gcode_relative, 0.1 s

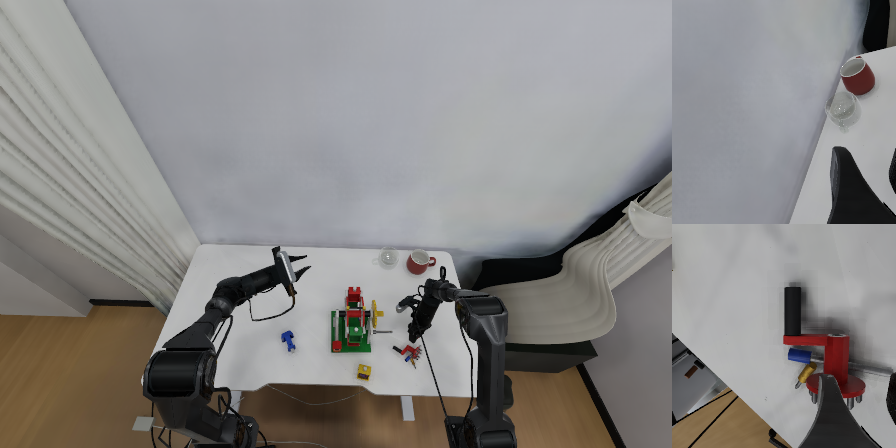R 306 -241 72, -38 17 -91, 60 -70 -38, 31. L 406 143 383, 58 -77 -27, -75 -38 -54, 24. Camera -63 62 1103, 66 -1 -75, 1 -100 2

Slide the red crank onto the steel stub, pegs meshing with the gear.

T1 G91 G1 X0.0 Y0.0 Z0.0 A0.0 B0.0 C0.0 S31.6
T2 G91 G1 X0.0 Y0.0 Z0.0 A0.0 B0.0 C0.0 S24.6
